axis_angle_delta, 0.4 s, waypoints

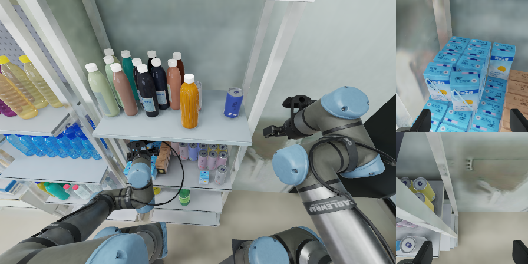R 371 -334 413, 47 1 -88, 2 -100 0, 88. L 422 264 207, 80 28 -54, 33 -94 0, 87. Camera -72 -26 892, 68 2 -73, 5 -100 2

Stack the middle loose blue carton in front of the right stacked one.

left position: -1.1 -0.5 0.5; rotation: 0.30 -0.57 -0.77 0.5; gripper: 8.7
